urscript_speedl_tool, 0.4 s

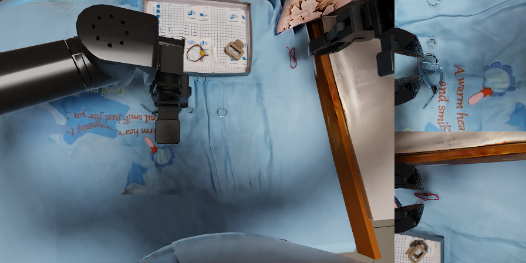R 362 492 354, -6 98 18, -99 -4 -12, 23. L -29 580 224, -2 100 10, -100 -2 0, 30. Camera 680, 7 97 25, 100 -8 0

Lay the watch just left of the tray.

speedl(in_tool([0.000, 0.000, 0.000, 0.00, 0.00, 0.00]), a=5) # right
rq_move(191) # right
speedl(in_tool([0.001, -0.001, 0.013, 0.01, 0.00, 0.01]), a=5) # left
rq_move(173) # left
